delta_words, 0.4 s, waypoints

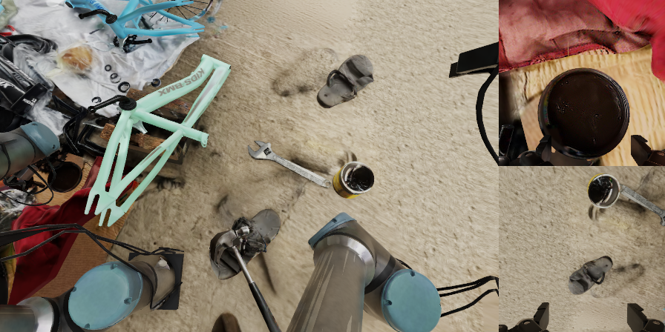R 375 331 280, 2 87 49, -100 -1 5, 88. L -648 739 240, 3 100 4, -52 5 -85, 88. Camera 762, -1 94 33, 100 1 0

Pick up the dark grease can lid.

L left 3 down 12 away 3
